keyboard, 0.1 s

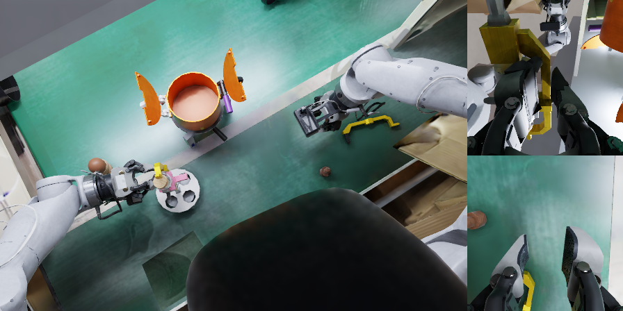R 215 936 271, -36 90 -23, -43 6 90, 35. L -175 865 131, 96 10 27, -27 -2 96, 8. Camera 1037, 0 98 19, 100 0 0

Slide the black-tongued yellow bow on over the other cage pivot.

R> d4 f1 w1 l1 L> x8
